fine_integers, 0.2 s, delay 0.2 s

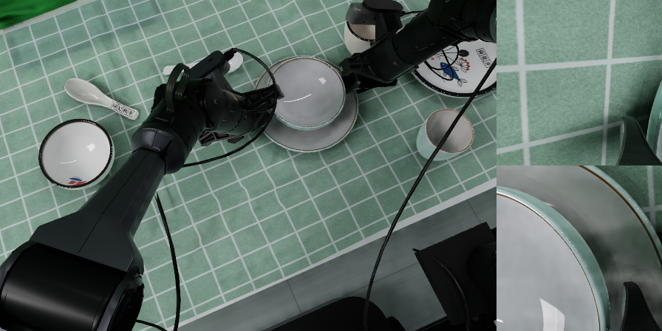R 351 -241 23, 15 39 -91, -9 -91 -41, 24. L 353 -66 26, 12 -45 -89, 3 -89 45, 24. Camera 94 54 681, 28 -11 -95, -38 -92 0
35062,-24080,2332,-27190,1663,-1818,2401,35313,-6559,2566,26684,824,1569,2393

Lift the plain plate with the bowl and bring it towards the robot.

35138,-23780,2147,-27202,1426,-1809,0,35272,-7374,2084,26682,584,1528,0
